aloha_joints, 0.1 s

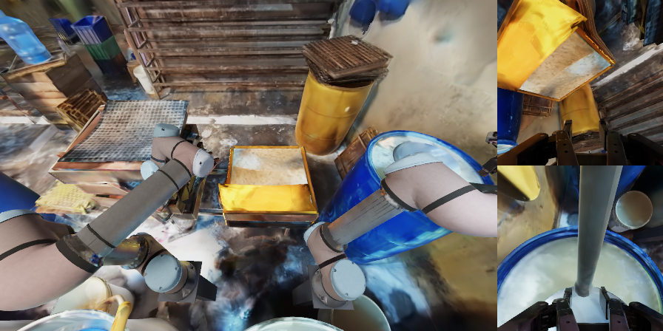R joints 21 -63 50 -77 -90 -84, 362 -910 1112, 0 0 -100, -26 97 0, 41. L joints 58 -104 107 31 91 -165, 453 196 1076, 70 -46 -54, 64 74 20, 40. Camera -109 -3 1724, 62 4 -78, 4 -100 -2
[1.010, -1.817, 1.865, 0.536, 1.588, -2.875, 0.46, 0.364, -1.108, 0.881, -1.337, -1.578, -1.458, 0.46]

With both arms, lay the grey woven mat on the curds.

[0.953, -1.983, 1.874, 0.625, 1.414, -2.766, 0.46, 0.364, -1.108, 0.881, -1.337, -1.578, -1.458, 0.46]
